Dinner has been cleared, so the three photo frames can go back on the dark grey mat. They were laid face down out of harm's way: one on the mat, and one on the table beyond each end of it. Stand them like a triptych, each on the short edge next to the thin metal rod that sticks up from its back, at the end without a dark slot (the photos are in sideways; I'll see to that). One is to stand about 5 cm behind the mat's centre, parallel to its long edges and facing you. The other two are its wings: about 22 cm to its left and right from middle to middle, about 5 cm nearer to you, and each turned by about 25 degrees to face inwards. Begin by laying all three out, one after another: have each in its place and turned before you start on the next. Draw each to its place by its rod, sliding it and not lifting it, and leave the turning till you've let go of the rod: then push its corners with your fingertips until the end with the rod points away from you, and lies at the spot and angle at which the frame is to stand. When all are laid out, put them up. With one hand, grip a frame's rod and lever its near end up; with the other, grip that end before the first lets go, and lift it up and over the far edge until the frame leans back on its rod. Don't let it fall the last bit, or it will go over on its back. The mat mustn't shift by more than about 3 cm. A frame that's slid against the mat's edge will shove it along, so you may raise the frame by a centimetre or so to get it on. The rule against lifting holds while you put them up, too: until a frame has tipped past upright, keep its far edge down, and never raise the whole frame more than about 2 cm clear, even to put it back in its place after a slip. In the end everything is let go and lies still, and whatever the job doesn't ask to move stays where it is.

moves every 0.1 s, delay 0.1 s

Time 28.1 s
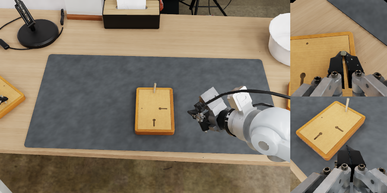C553 R532690380454564562579498561000e632617275 L394705405543567561577508437006e378625275

L509491499
L505494501
L500496501
L499496501
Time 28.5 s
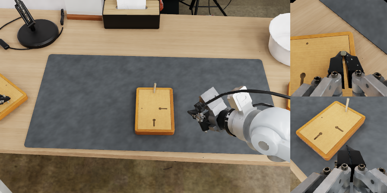C553 R532690380454564562579498561000e632617275 L396704404543567561577509437006e377624273

L500498501
hold
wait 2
L515500497
L529500493
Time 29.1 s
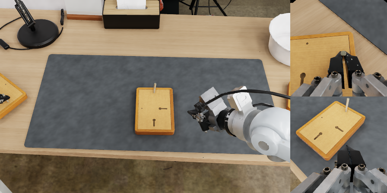C553 R532690380454564562579498561000e632617275 L397703404542566562577510437006e376624272

L536499490
L537498490
L537499490
L536499490
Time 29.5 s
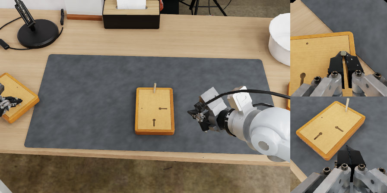C553 R532690380454564562579498561000e632617275 L408703401541567562577510438006e374623269

L537499490
L536499490
L535500490
L536500489
